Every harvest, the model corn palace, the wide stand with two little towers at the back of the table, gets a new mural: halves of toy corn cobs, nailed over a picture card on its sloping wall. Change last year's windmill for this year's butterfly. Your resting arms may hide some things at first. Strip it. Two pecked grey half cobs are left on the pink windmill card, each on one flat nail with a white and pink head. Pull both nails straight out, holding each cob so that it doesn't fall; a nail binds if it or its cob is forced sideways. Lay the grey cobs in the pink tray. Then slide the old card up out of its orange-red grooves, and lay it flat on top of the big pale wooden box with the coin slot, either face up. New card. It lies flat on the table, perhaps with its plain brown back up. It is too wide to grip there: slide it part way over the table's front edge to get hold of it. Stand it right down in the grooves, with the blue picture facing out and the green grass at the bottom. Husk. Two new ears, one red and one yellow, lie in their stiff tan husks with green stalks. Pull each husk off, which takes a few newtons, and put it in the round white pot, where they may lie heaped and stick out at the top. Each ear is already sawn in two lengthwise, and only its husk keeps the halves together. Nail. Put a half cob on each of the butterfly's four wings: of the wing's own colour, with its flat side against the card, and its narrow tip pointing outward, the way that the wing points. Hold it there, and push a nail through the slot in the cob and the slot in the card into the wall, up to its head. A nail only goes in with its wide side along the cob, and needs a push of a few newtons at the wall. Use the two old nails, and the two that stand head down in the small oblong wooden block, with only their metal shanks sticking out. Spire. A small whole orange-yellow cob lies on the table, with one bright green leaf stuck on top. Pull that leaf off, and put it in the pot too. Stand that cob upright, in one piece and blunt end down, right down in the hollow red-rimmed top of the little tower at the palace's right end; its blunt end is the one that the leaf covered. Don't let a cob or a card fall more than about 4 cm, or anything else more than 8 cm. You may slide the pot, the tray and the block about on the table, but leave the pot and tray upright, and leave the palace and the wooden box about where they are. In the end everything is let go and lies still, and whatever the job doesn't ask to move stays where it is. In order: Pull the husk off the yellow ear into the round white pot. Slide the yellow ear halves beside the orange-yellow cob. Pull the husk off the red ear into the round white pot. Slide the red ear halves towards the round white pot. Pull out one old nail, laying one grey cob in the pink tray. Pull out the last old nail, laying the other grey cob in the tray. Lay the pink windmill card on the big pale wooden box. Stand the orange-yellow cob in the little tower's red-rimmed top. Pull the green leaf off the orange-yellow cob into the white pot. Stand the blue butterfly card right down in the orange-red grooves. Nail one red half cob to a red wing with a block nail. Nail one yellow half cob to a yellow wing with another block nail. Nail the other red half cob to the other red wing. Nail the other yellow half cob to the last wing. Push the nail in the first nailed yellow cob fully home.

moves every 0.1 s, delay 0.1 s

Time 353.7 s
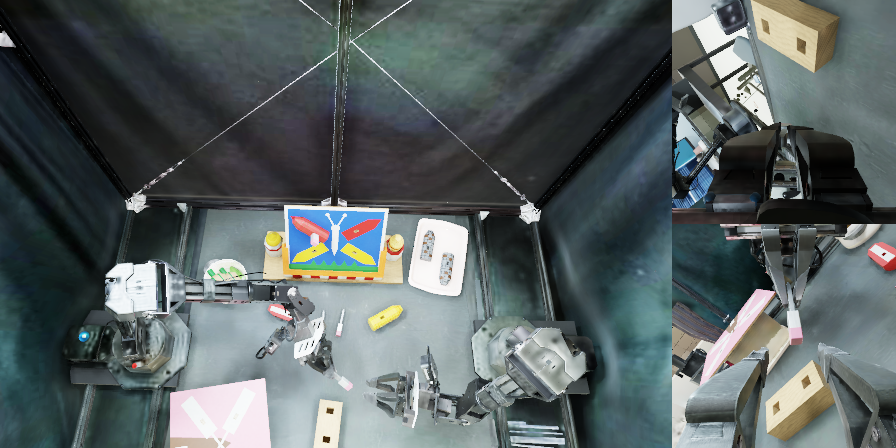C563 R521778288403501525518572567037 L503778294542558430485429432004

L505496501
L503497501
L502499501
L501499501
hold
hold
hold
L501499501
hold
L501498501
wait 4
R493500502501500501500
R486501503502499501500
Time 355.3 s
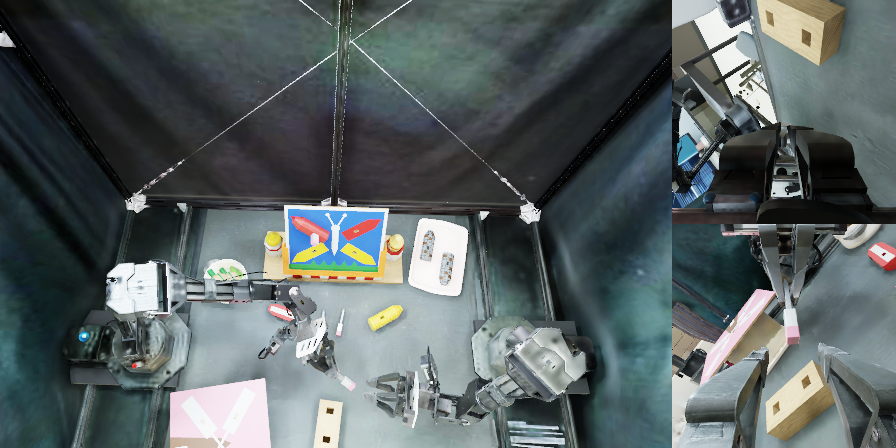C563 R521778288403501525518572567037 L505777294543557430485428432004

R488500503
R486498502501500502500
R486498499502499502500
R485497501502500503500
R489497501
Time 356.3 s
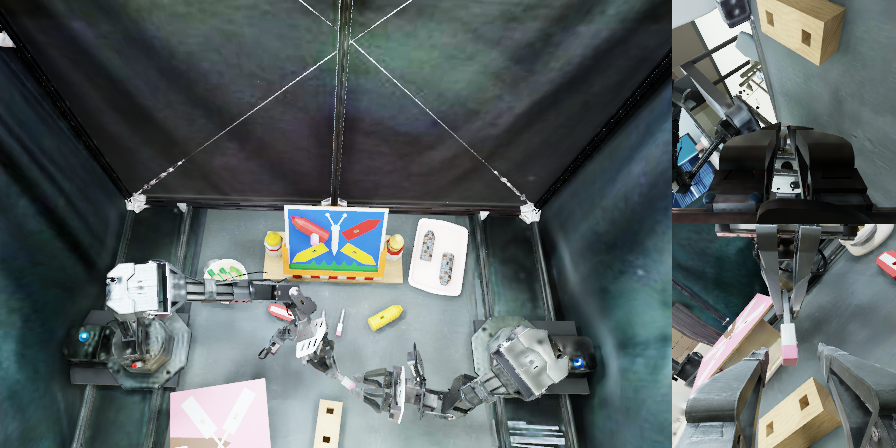C563 R513779291403498524516569570037 L505777294543557430485428432004

R492497500
R495497499
R496496498
R496496499
R497497498
R496497499
R496496499
R496496499
R497497498
R497497499
R497497499
R497497499
R497497499
R497497498
R497497499
R497497499
R497496498
R497496498
R497497499
R497497499
R497496498500500501462
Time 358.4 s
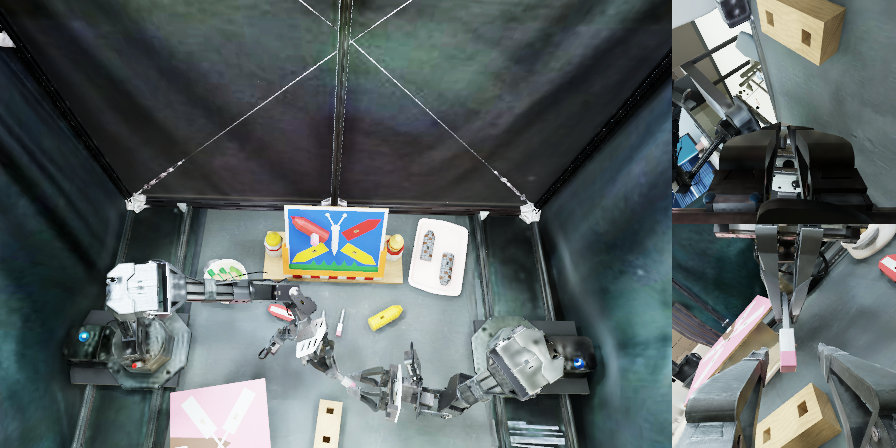C563 R512779291403497524515568571037 L505777294543557430485428432004

R497497499500500501462
R497496498500500501476
R497498500500500500489
R497498500500500500489 L500499498
R498498499500500500489 L500499498
R498498499
R498498500
R497497500
R497498499
R498498500
R498498500
R497497500
R498498500
R498498500
R497498499 L501499500500500500535
R497498500 L501499500500500500535
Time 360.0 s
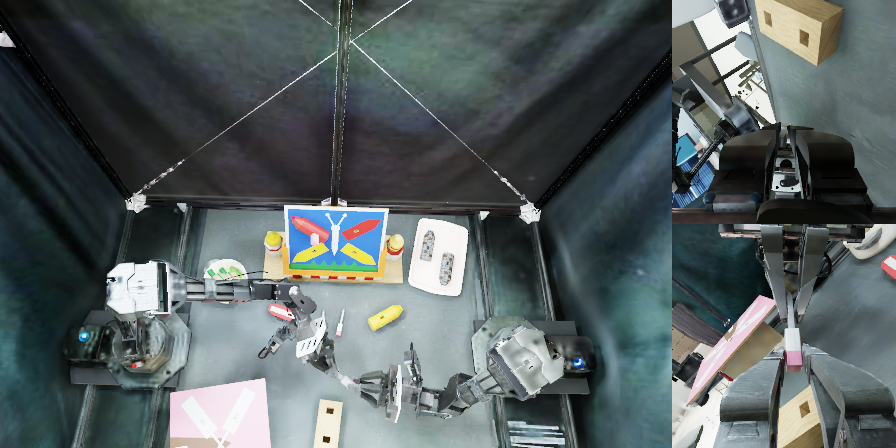C563 R512779291403496523515568571012 L505777294543557430486428432008

R497497500 L500500500500500500525
R498497500 L499501501501500500506
R498497499 L499502500
R498497499 L498502500
R498496500 L498501500
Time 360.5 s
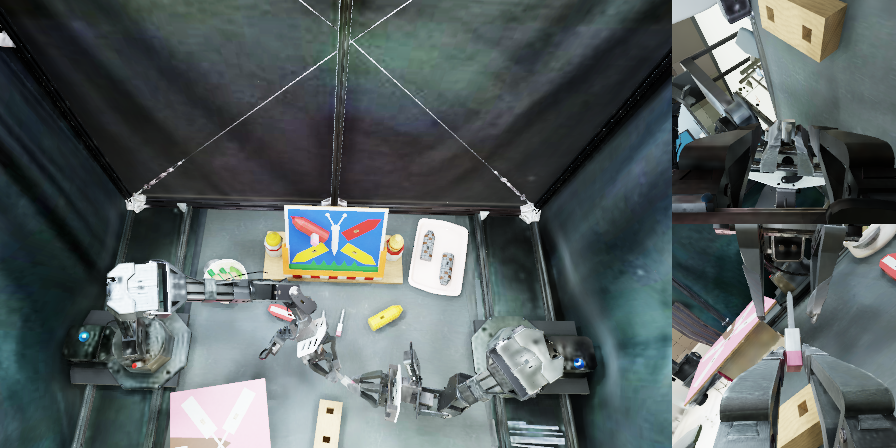C563 R512779291403497523515568571011 L505776294544556430486427433037

R498496499 L498502501
R498496499 L498501500
R498497499 L498502500
R498496499 L498502500
R498497499 L497502500
R498496499 L498502500
R498496498 L498502500
R498496499 L498501500
R498496499 L498502500
R498497500 L498501501
R498496499 L498501500
R498496499
R498497499
R498497499
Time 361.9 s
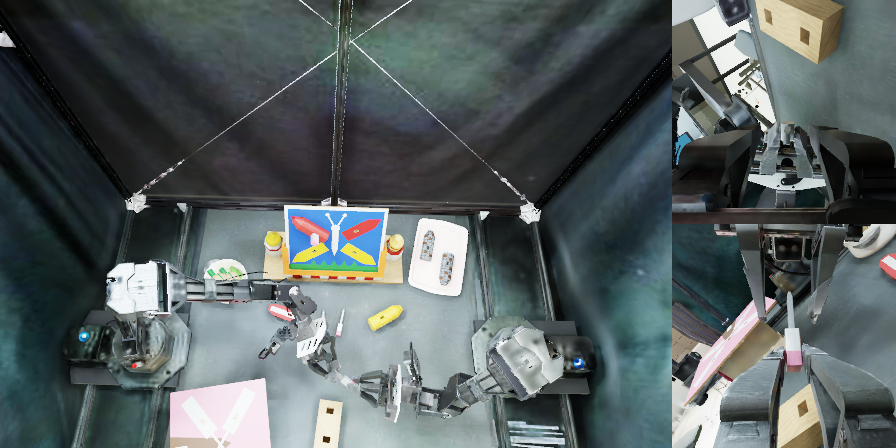C563 R512779291403497523515568571011 L505777294544557430485428432037

R498496499
R498497499
R498496499
R498496499
R513497497498501501490 L500500500500500501517
R528497494496501502490 L500500500500501501517
R532493495482502505490 L500500500500501500509
R528488499471503508490
R521486507465505510490 L502500501
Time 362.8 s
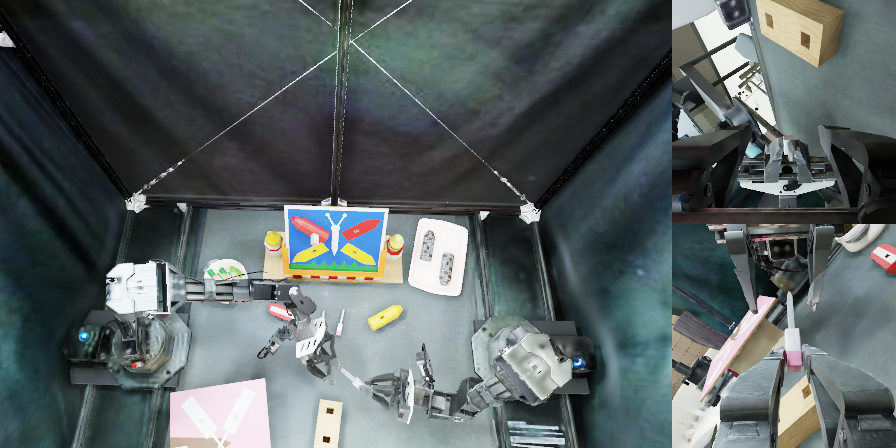C563 R518779290403497525515575565011 L504777294543557430486428432053

R515487510464506511490 L502500501
R511487510463506512490 L502499501
R510487509463506512490 L502499501
R509487509463505513490 L502499501
R509488509464505513490 L502500501
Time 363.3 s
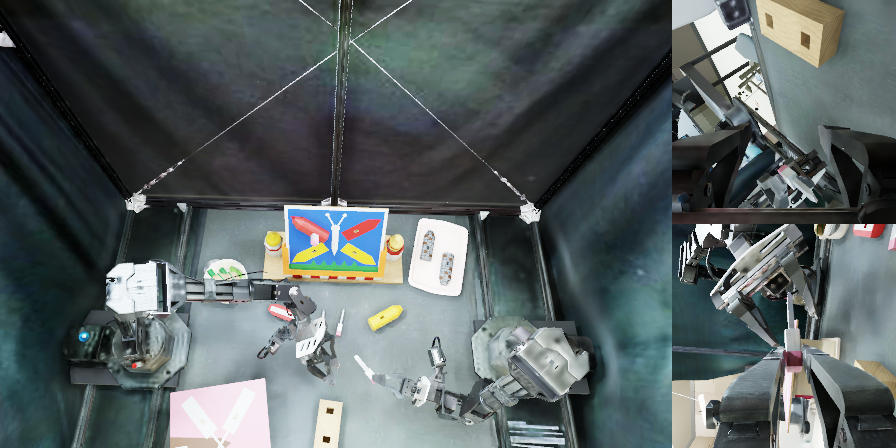C563 R525773294407497536499600505011 L504777294543557430486428432053

R508490510464505513490 L502500501
R507490509464505514490 L502499501
R507492509464505514490
R508492508464505515490
R508492509465506516490
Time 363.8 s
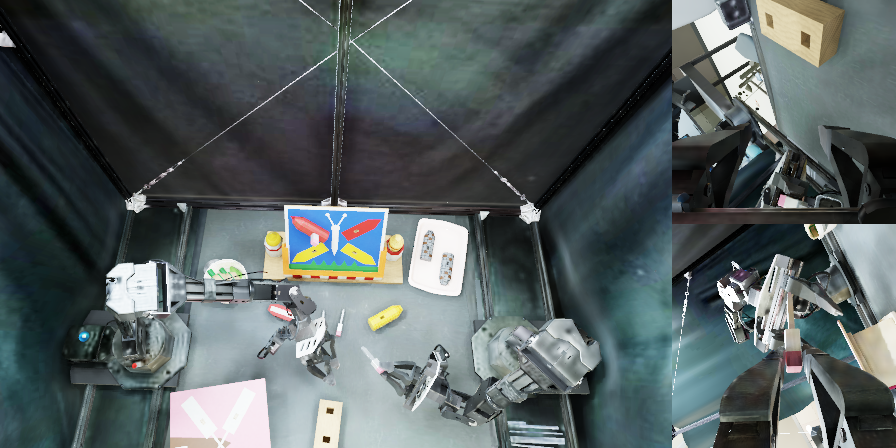C563 R529769300411500545475583451011 L504777294543557430485428432053

R507493509465506516490 L502500501
R507494508465506516490 L495492511
R507494508465506517490 L488484522
R506494507465506518490 L483484530506503498500
R506494506465506519490 L480490534512507496500
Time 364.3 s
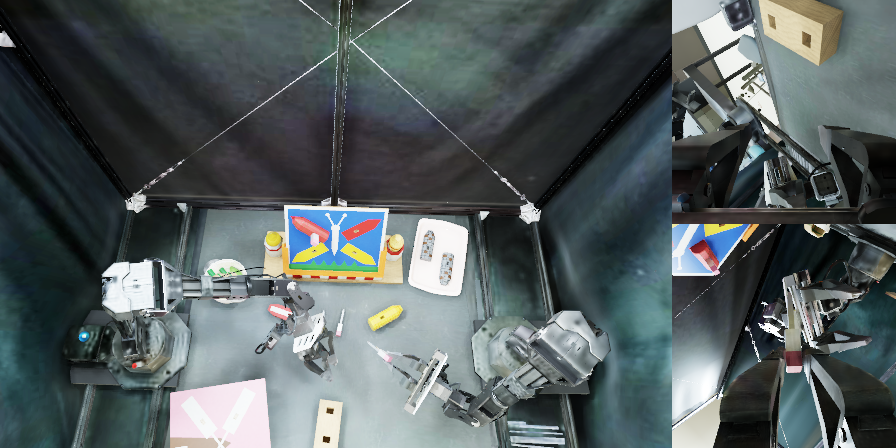C563 R533766306415503553451536420011 L502774297542557430484429432053

R506495505465507519490 L482507528522515494500
R506496505465507519490 L487518525529520492500
R506496504465507520490 L493524525533523491500
R506496503465507521490 L496525525534525491500
R506497503465508521490 L500525525533526491500
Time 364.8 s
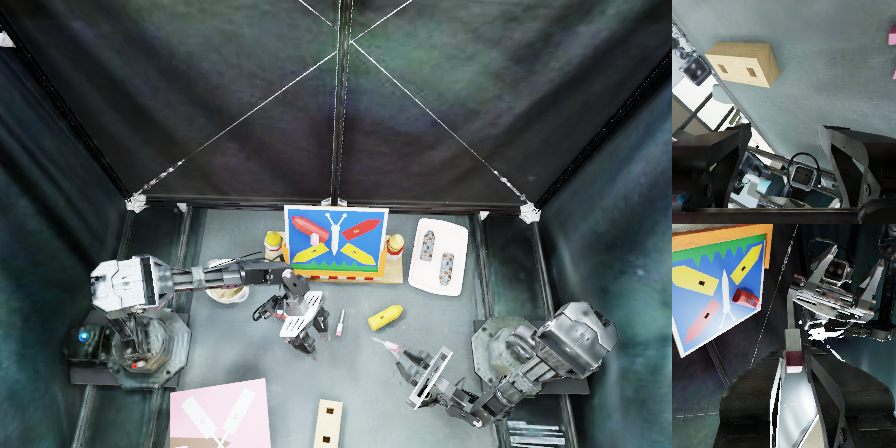C563 R537765311420508560440476424012 L496778310533577445458460418053

R505498502465508521490 L502525525533527492500
R505499501466508522490 L505522527532527493500
R505499501466509522490 L508519528532528493500
R505499500466509522490 L511516528532529493500
R506501500466510522490 L513513528532530493500
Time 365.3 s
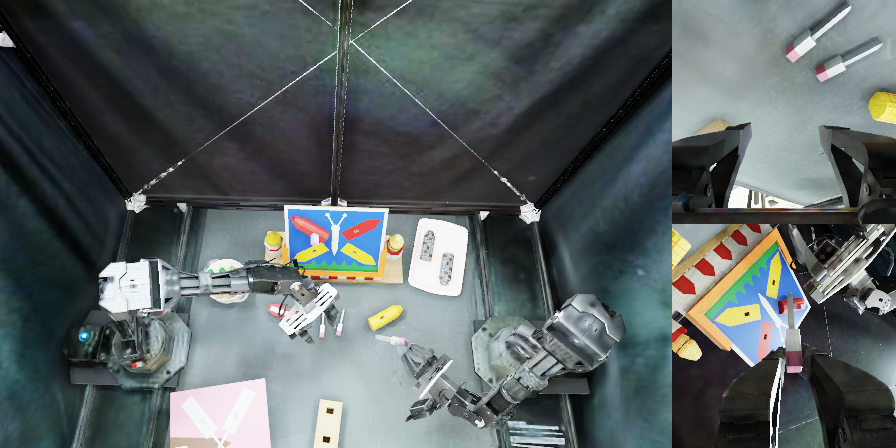C563 R541766314426514565449425458012 L498786321527593475424504435053

R506501499466510523490 L518509527532531493500
R505501497466510523490 L520506526532531494500
R505501496467511524490 L523503524532531495500
R505502496467512524490 L525500523531531495500
R505502495468512523490 L528496520531532495500
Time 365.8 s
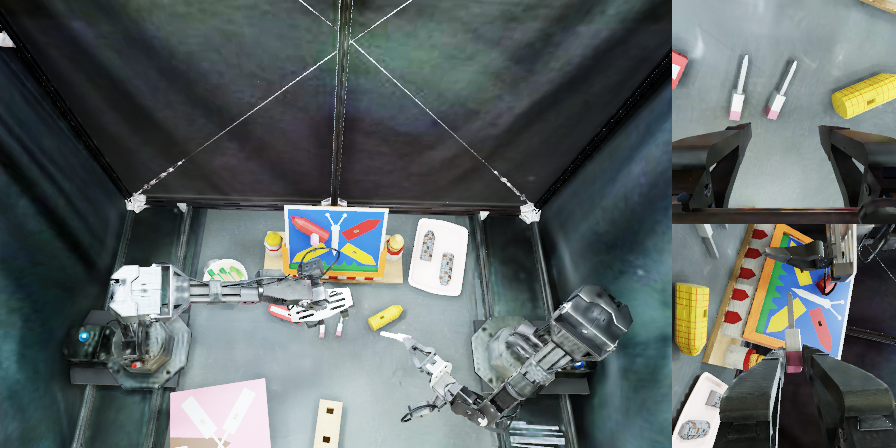C563 R545768316431522569478403510012 L505788332531595506406532484053

R505502495467513523490 L530494519531532496500
R504502493467513524490 L533491514532533496500
R504502492468513524490 L534490510532533496500
R504502491468514524490 L536488506531533497500
R504502491468515524490 L537488502531533497500
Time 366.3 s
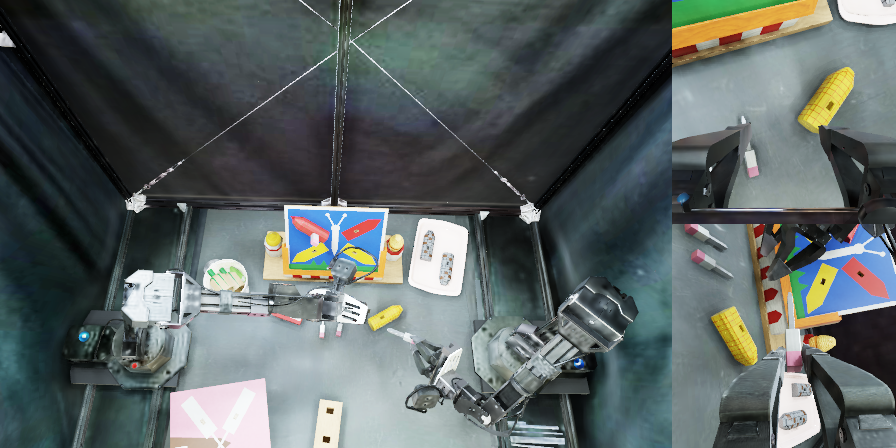C563 R550771316437532571519418554012 L518786338544585530414530542053

R505502490469516524490 L538490497531532498500
R506502490469516523490 L538492493530532498500
R506502490469517523490 L531505490524526499500
R506502490469518523490 L524517491518520499500
R506502490470519523490 L514527494510512500500
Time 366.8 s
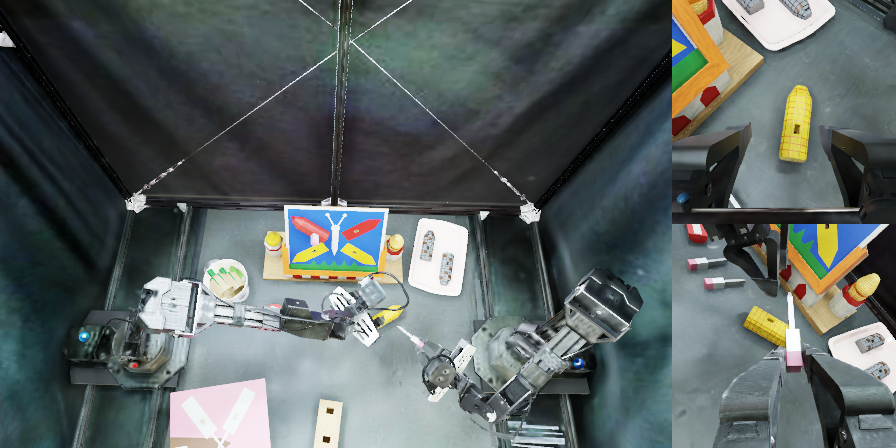C563 R554773315444543571560462570012 L531785336560570538442506581053

R507503489470518522490 L507535496505507500500
R503501490480511514490 L502525499503503501500
R499499492491504506490 L499513499503503501500
R497498494497500502490 L498505498502503501500
R496498494 L499503498
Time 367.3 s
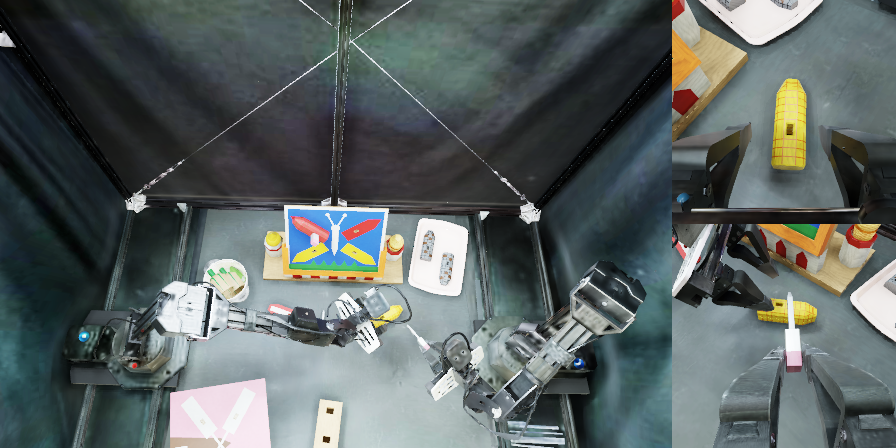C563 R557775313448551569579497562012 L535794335563568538447501585053

R496497494 L499503498
R496498494 L499502499
R496498493 L499502499
R495497493 L498503499
R496498494 L499503498
R496498494 L499502498
R496498494 L499502498
R496498494 L499502498
R496498494 L499503498
R496498494 L499502498
R496498494 L499503498
R496497494 L498509498
R496498494 L498515498
R496498494 L498517498502502502500
R496498494 L498513498502502502500
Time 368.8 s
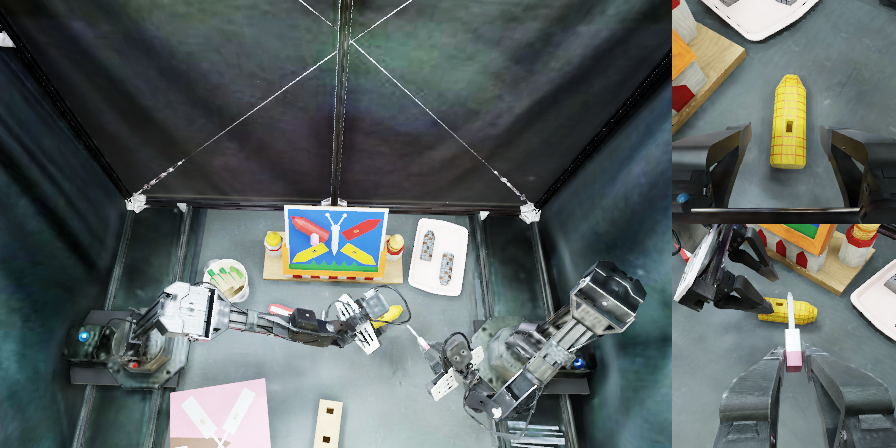C563 R557775313448551568579497562012 L535797335563568538447502585053

R495497493 L498512498502502502500
R496497494 L498511498502502501500
R496498494 L498512497502502501500
R496498494 L497512496502503502500
R496497494 L497512497502503502500
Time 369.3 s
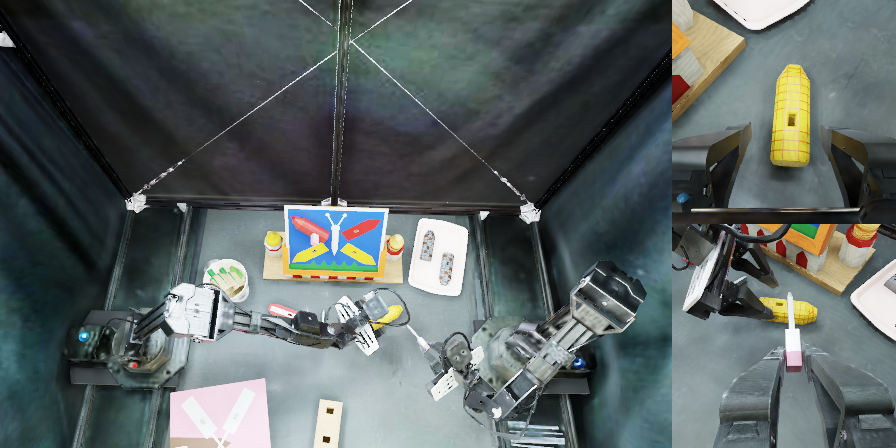C563 R557775313448551568579497562012 L534800335562568539446501584053

R496498494 L497510496502503502500
R496498494 L497507497
R496498494 L498504497
R496498494 L498503497
R496498494 L498503498
R496498494 L498504497
R496498494 L498503497
R496498494 L499503498
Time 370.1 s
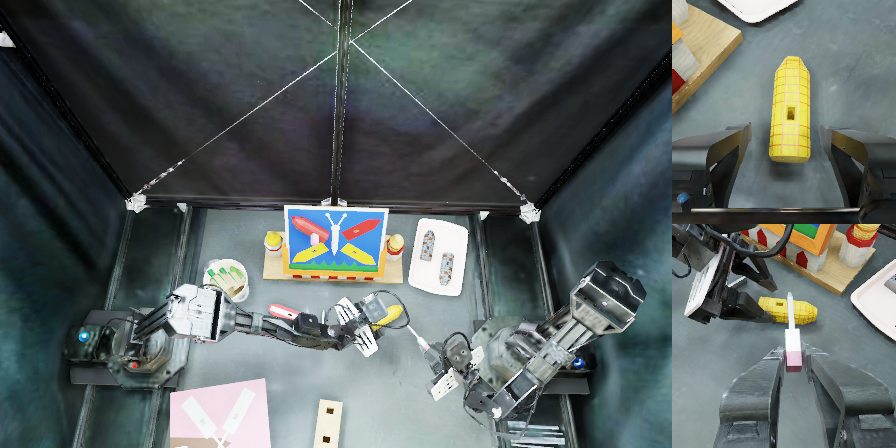C563 R557775313448551568579497562012 L534803335562568539447499585053

R496498494
R496498494
R496498494
R496498494
R496498494
R496497494
R496498494
R496497494 L500496501499499499500
R496498494 L501492502498498498500
R495498494 L501492502498498498500
R496498494 L502492501
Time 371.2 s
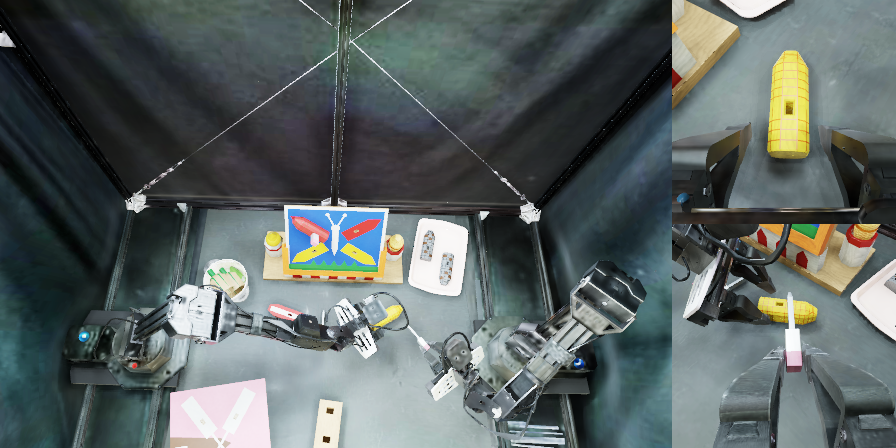C563 R557775313448551568579498562012 L534804334562569538448499586053

R496498494 L501492503
R496498494 L502492503
R496498494 L502492503
R496498494 L502492503
R496498494 L501492503
R496498494 L501492503
R496498494 L502492502
R496498494 L502492502
R496498494 L502492502
R496498494 L502492502
R496498494 L501492502
R496498494 L502492502
R496498494 L502494501
R496498494 L501496502
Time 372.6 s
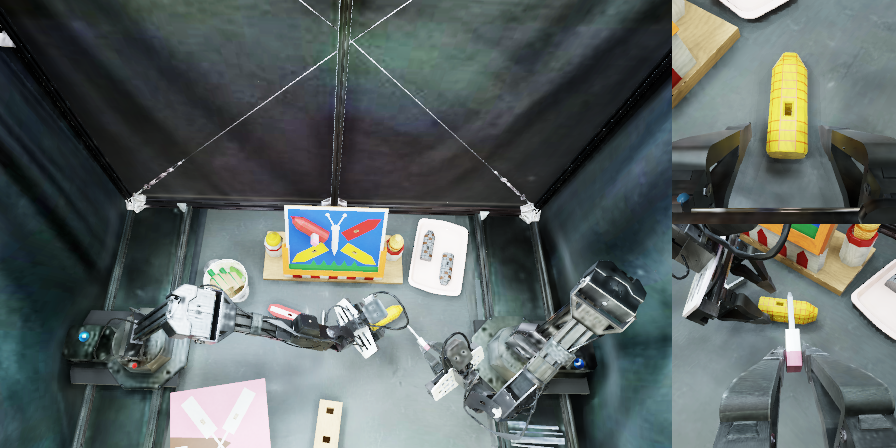C563 R557775313448551568579498562012 L534803334562569538448500585053

R496498495 L501495501
R496498495 L501495502
R496498495 L501495502
R496498495 L501495502
R496498495 L501496501
R496498495 L501496502
R496498495 L500497501
R496498496 L500497502
R496498495 L500498502
R496498495 L501498502
R496498495 L500498502
R496498496 L500498502
R496497496
R496498496 L501497501
R496498496 L501498501
R496498495 L500498501
R496498495 L500497502
R496497496 L500498501
R497498496
R496498495 L500499502500500500460
R496497496 L500499502500500500460
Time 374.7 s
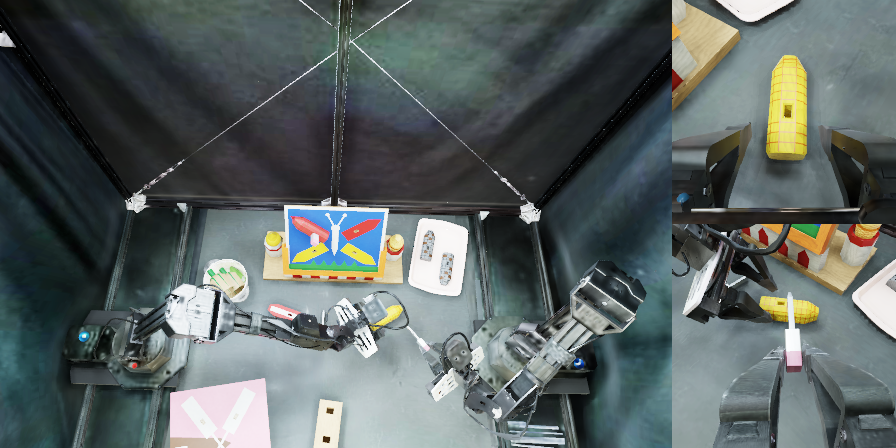C563 R557775313448551568578498562012 L534802334562568538448501585046

R497498496 L500499502500500500460
R496498496 L500499502501500500469
R496497496 L500499501501500500469
R496498496 L500499502500500500469
R496498495 L501499501
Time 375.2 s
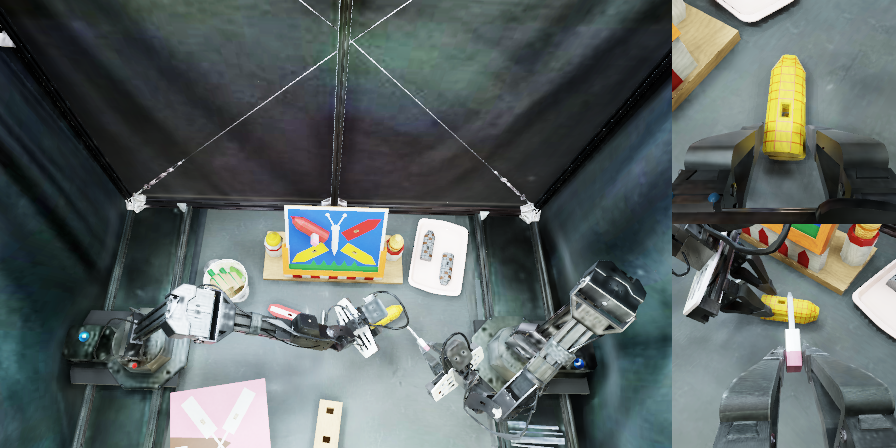C563 R557775313448551568578498562012 L534802334562568538448500585032

R496497496 L501499501
R496498495
R496497496 L500499502
R497498496 L500499502
R497498496
R496497496
R496498496
R497498496
R497498496 L501498501
R496497496
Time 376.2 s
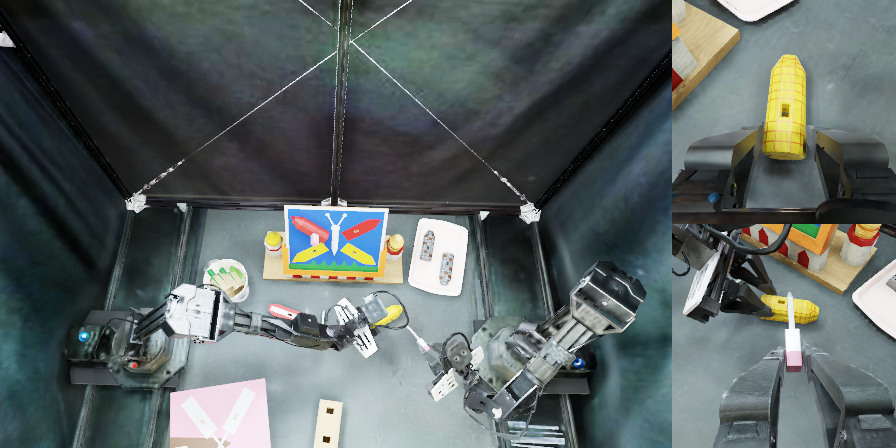C563 R557775313448551568578498562012 L534802334562569538448501585032

R496498496
R496498495
R497498496 L501498500
R496497496
R496497496 L501490501
R496497496 L500482501
R497498496 L501477500
R496498496 L502475500
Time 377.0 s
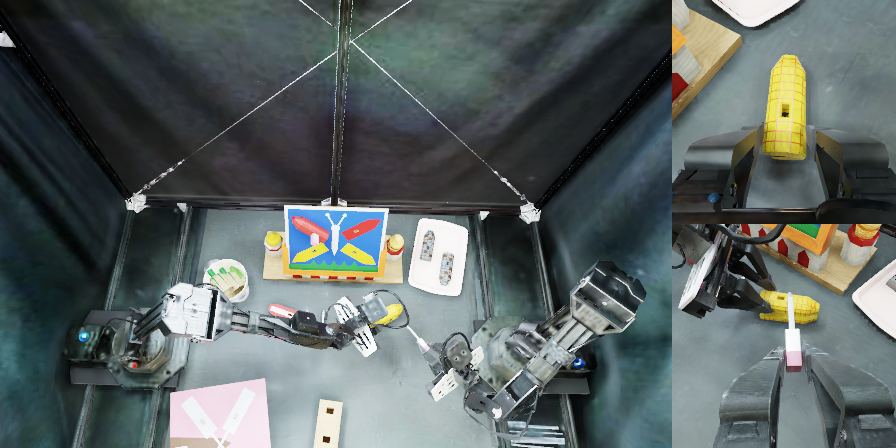C563 R557775313448551568578498562012 L533800334562569538448500586032

R497498497 L503482500
R497498497 L503490500
R497499497 L503495500
R497498497 L503497499
R497498497 L503496500
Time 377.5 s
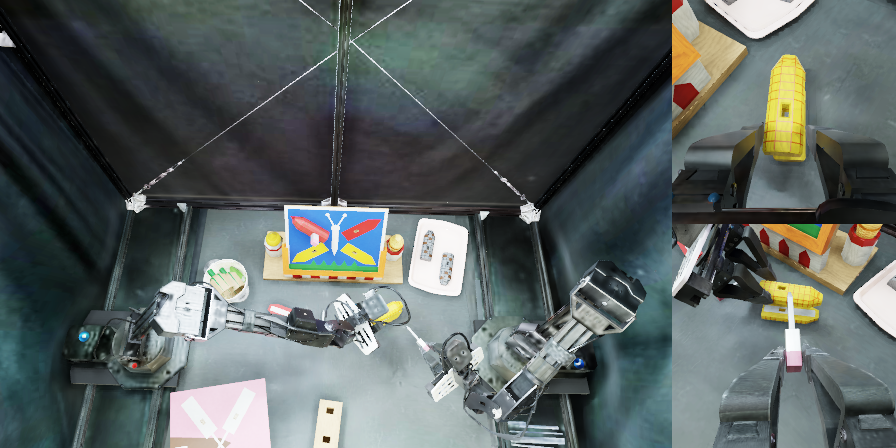C563 R557775312447551568578499562012 L533794334562569538448500585032

R498499497 L503496500
R498499497 L503498500
R498499497 L503498500
R497498497 L502498500
R498499497 L502499499
R498499498 L502498499
R498499498 L502498500
R498499498 L502499499
R498499498 L502498499
R498499498 L502498499
R498499498 L502498500
R499500498 L502499500
R498499498 L502498499
R499500498 L502499500
R499500498
R499499498
R499499499
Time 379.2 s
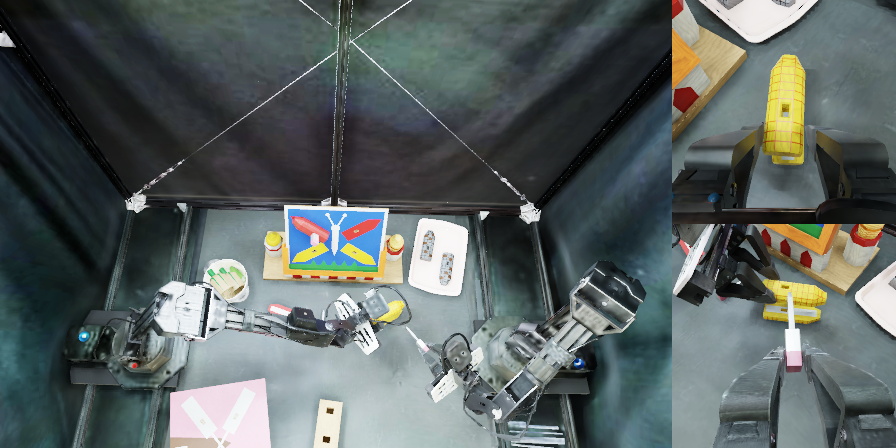C563 R556774312447551568578499562012 L534793334562568538448501585032

hold
R498497503510493491490
R497494506519487482490
R496493508524484477490
R496492511525485476490
R497492512526485475490
R496491512526485475490
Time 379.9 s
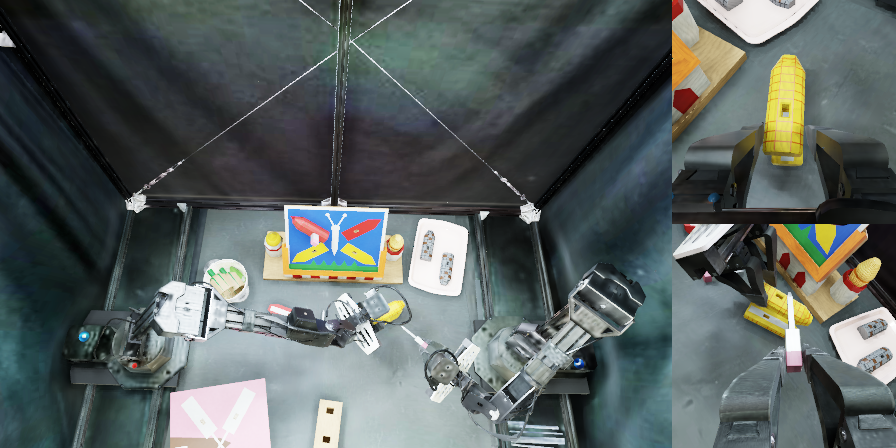C563 R556772315447546571556456571011 L534793334562568538448501585032

R496491511525486474490
R496490511525487474490
R496490510525487474490
R496490510524487474490
R496490510524488473490
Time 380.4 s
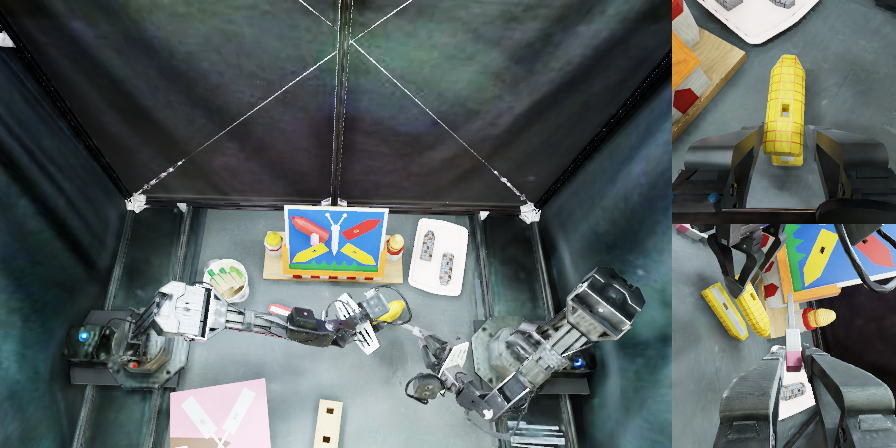C563 R555768320448540576510415552011 L534793334562568538448501585032

R496490509524489472490
R495489509524489472490
R495490509524489472490
R495489509524490472490
R495489508524491472490
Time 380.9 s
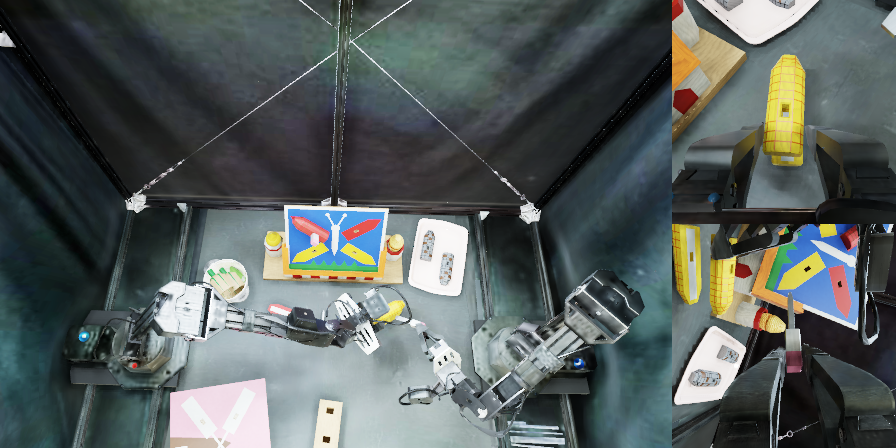C563 R553763323449534579461409513011 L534793334562568538448501585032

R495489508524491471490
R495490508523492471490
R495490508523492470490
R495490508523493470490
R495491507523493469490
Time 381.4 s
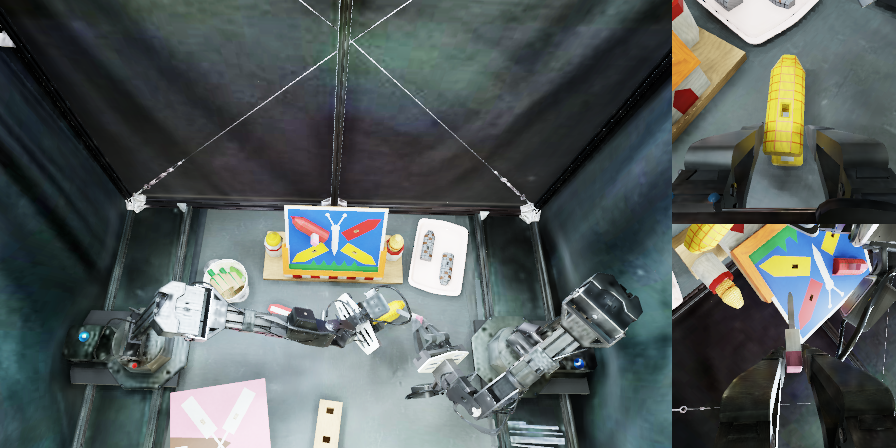C563 R550759326451527583423441474011 L534793334562568538448501585032

R496491507522494469490
R495491507522495469490 L494491507510509505490
R495492507522495468490 L489481513519518511490
R496492507522495468490 L484471517524523514490
R496492507522496468490 L481468519524523514490
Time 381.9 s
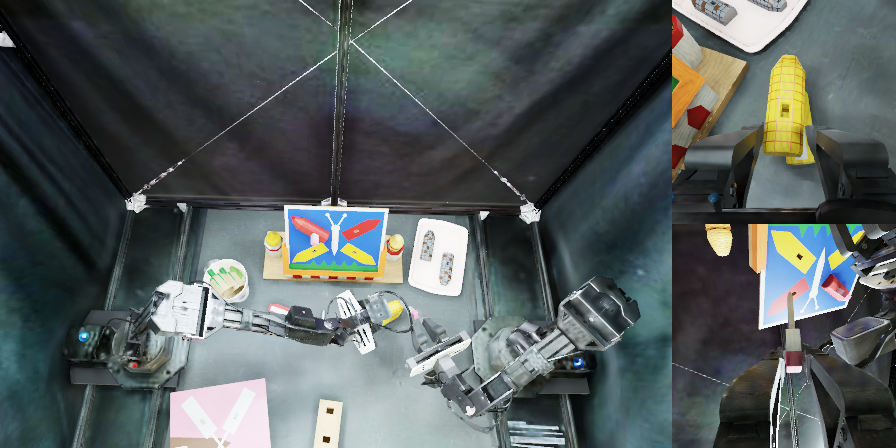C563 R548755328454522586412498453011 L532790336562568539463482591032

R496492507522496467490 L480468517523523514490
R496493507522497467490 L478470515523523515490
R496494507521498467490 L479470513523523515490
R496493506522498466490 L478472513523523515490
R478487505516499476490 L477475514523523516490
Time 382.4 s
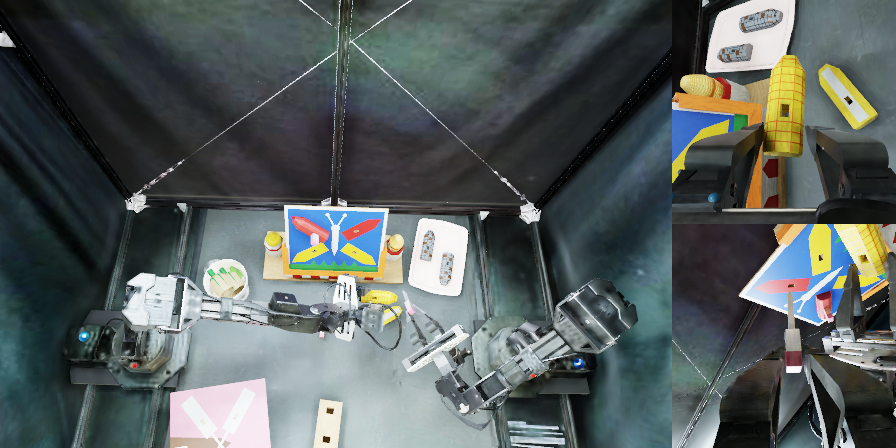C563 R546752330458516589427552456011 L526779342561567541503446584032

R461480504509500486490 L477476513523523516490
R445486500504500494490 L477479515522522516490
R438496496 L477481518521522516490
R450509504 L481490525516517512490
R465516516 L485498531511512508490
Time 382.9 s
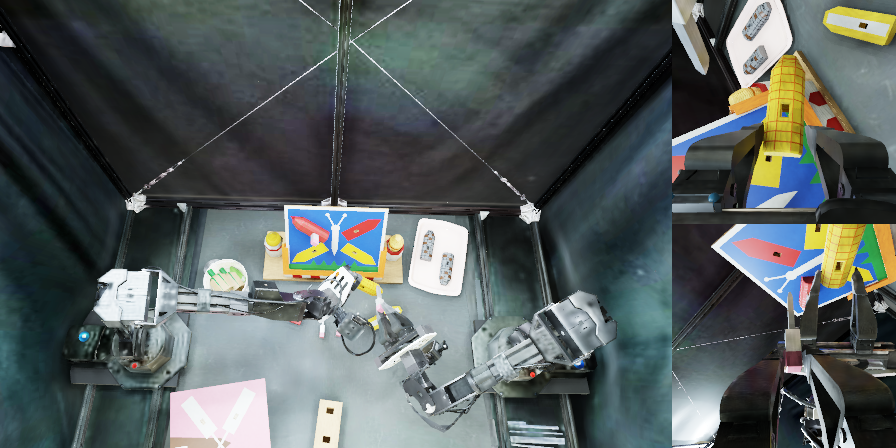C563 R528748330459512591442573464011 L518768348560567543548426547032

R481520527501501498490 L491507533505506504490
R490520531 L494512532
R496513522 L496510520
R500506511 L496511508
R502502504 L497510500
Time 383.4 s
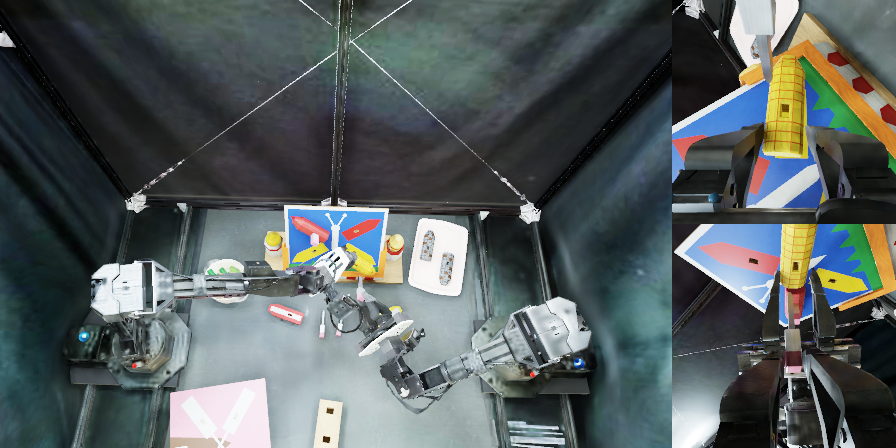C563 R518755338460512591442573465011 L514767362561566544557425534032

R502501503 L497511497
R503501503 L498510496
R503501503 L498510497
R503501503 L497509497
R503501503 L498510497
R503501503 L498509498
R502500502 L498509498
R502499503 L498510497
R502499502 L498510497
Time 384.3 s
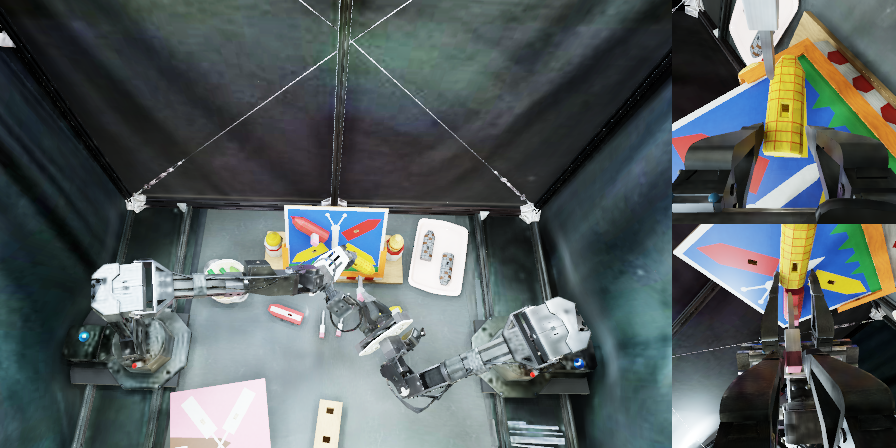C563 R518756338460512591443574465012 L514768362561566544557425534032

R501499502 L498510498
R501499502 L498510498
R501499502 L498510497
R501499502 L498509497
R501499502 L498508497
R501499501 L498508497
L498509497
R501499501 L498508497
R501499501 L498508498
R501499501 L498508498
R501499501 L498509497
R500503507 L499512502499499500490
R499507513 L500513507499498498490
R498510516 L499517509499497498490
R499509515 L497518510499497499490
R499508512 L497517509
R499505507 L497515505
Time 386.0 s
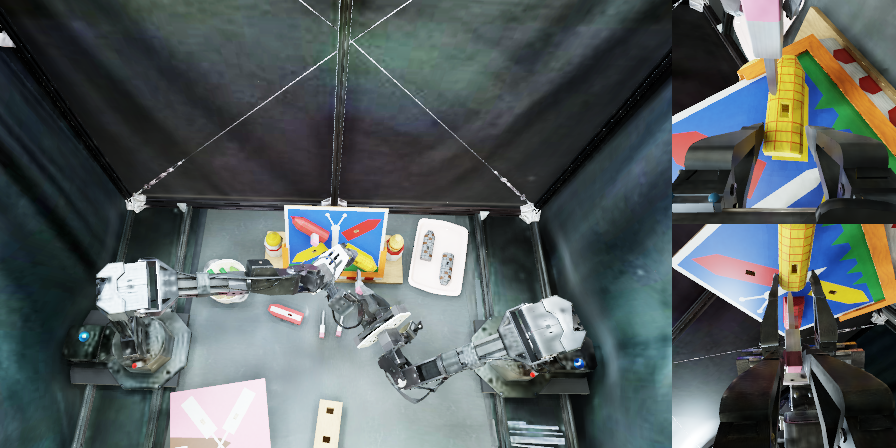C563 R518759343460512591443574465012 L515770365562564546554423534032

R500505507501501500490 L497511502
R500505507 L496510501
R500505508 L497510499
R500505509 L497511499
R500505508 L496510500
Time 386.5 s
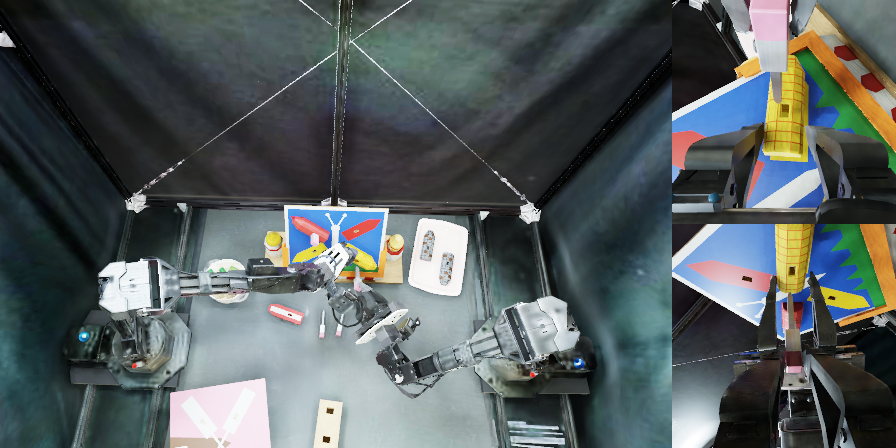C563 R517761346460511591442574466012 L515771366562563546554423534032

R501504505 L497510499
R501503503 L496509500
R501502501 L496509500
L496509500
L496510499
L496510500
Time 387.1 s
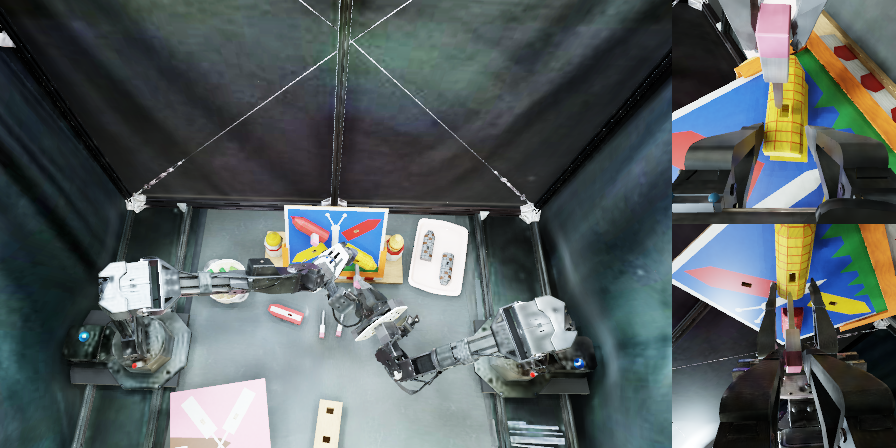C563 R517762348461511591442574466012 L515771366562563546554423534032

L498507500
L498506500
L498506500
L498506500
L498506500
L498506500
L498506500
L498505500
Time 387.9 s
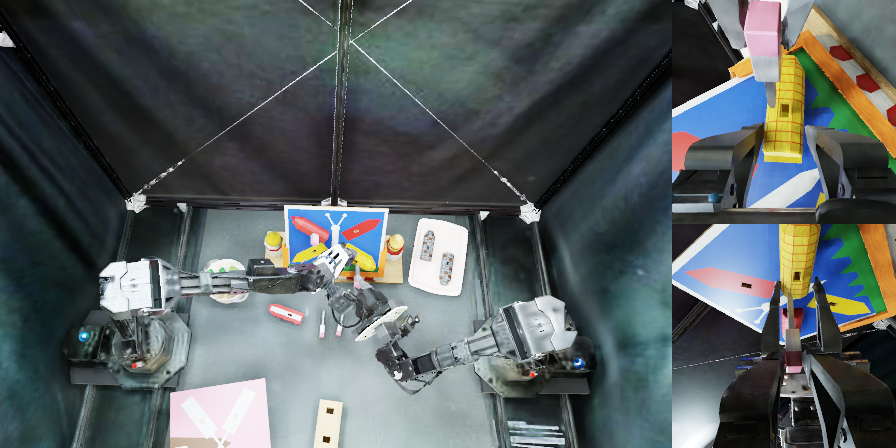C563 R517762348461511591442574466012 L515772366562564546554423535032

L499503499
hold
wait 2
R500501502 L500500501500499499490
R499503504 L500499503
R499505506 L500498504
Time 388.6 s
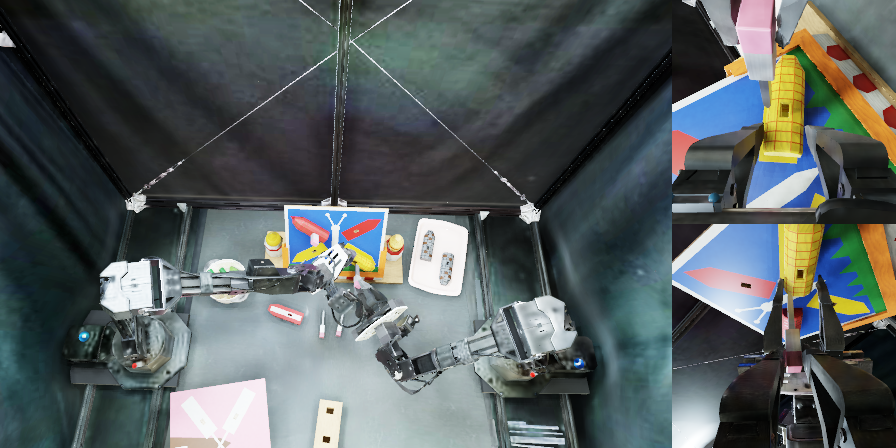C563 R517762348460511591442574466012 L514773366561564546553423536032

R499505507 L500498504501501499490
R499505507 L500498505
R499505506 L500498504
R500503504 L501497503
R500502502 L501498501
